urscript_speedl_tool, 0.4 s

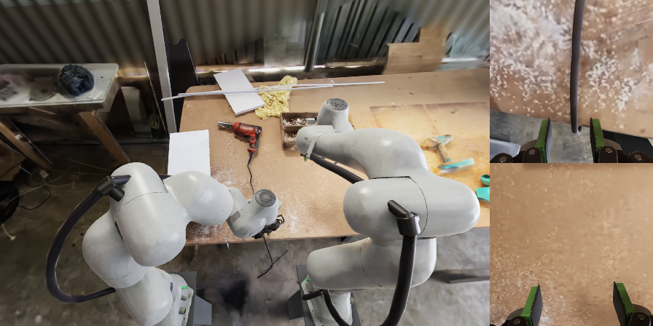R 277 926 624, 0 100 7, 100 0 2, 71. L 49 1077 339, 1 100 -2, 96 0 28, 40. Camera 1112, -2 84 55, 100 3 0

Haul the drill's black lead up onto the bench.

speedl(in_tool([0.000, 0.000, 0.000, 0.00, 0.00, 0.00]), a=5) # right
rq_move(49) # right
speedl(in_tool([0.001, 0.002, 0.025, -0.01, 0.00, 0.00]), a=5) # left
rq_move(254) # left
